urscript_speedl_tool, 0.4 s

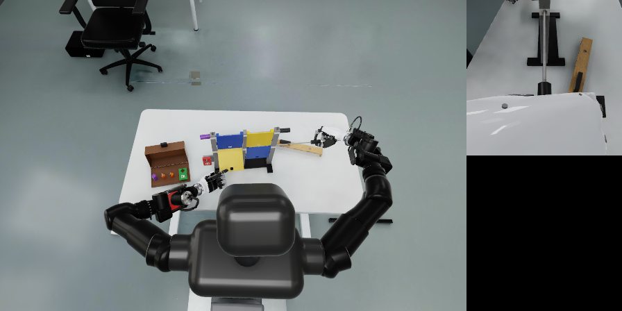R 376 1009 607, -76 65 -7, -9 0 100, 17, tips -54 118 196, -56 174 188, -64 128 153, -84 130 144, -104 131 134. L -30 1052 486, 74 -29 61, -6 87 49, 2, tips 38 135 189, 46 172 196, 56 130 159, 76 134 150, 96 137 141. Camera 1190, -1 88 47, 100 1 0

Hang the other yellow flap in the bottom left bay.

speedl(in_tool([0.000, 0.000, -0.001, 0.00, 0.00, 0.00]), a=5) # right
rq_move(255) # right
set_thumb([0.000, 0.000, 0.000]) # right
set_index([0.000, 0.000, 0.000]) # right
set_middle([0.000, 0.000, 0.000]) # right
set_ring([0.000, 0.000, 0.000]) # right
set_little([0.000, 0.000, 0.000]) # right
speedl(in_tool([0.001, -0.001, -0.001, 0.09, 0.03, -0.01]), a=5) # left
rq_move(255) # left
set_thumb([0.000, 0.000, 0.000]) # left
set_index([0.000, 0.000, 0.000]) # left
set_middle([0.000, 0.000, 0.000]) # left
set_ring([0.000, 0.000, 0.000]) # left
set_little([0.000, 0.000, 0.000]) # left
